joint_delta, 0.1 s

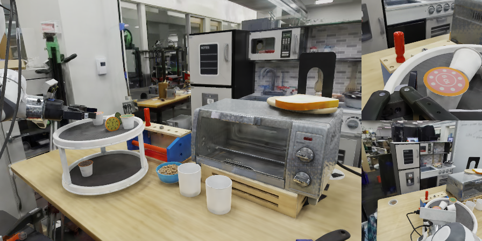R joints 51 41 4 -105 -80 95 -36, 538 319 223, 73 -65 -21, -67 -75 2, 78. Camera -31 -427 433, 81 52 -28, 53 -85 -5

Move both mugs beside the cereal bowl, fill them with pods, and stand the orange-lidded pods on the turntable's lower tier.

R497511500507489507513499
